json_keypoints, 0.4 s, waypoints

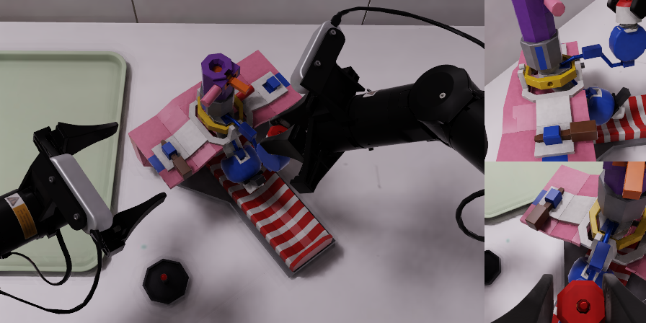R 324 -35 200, 21 70 -68, 93 -36 -9, 28. L 283 138 197, 60 -74 -31, -80 -59 -15, 98. Camera -28 -8 864, 43 2 -90, 2 -100 -1
{"right": {"points": [298.6, -119.4, 280.9, 302.0, -26.2, 201.8, 346.2, -43.5, 197.6]}, "left": {"points": [211.1, 225.9, 234.8, 236.0, 103.0, 188.4, 330.0, 172.0, 206.0]}}

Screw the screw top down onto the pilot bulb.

{"right": {"points": [276.7, -93.5, 293.7, 311.9, -19.1, 204.4, 338.4, -45.3, 200.8]}, "left": {"points": [211.0, 225.8, 234.7, 235.3, 102.5, 188.1, 330.5, 172.4, 205.9]}}
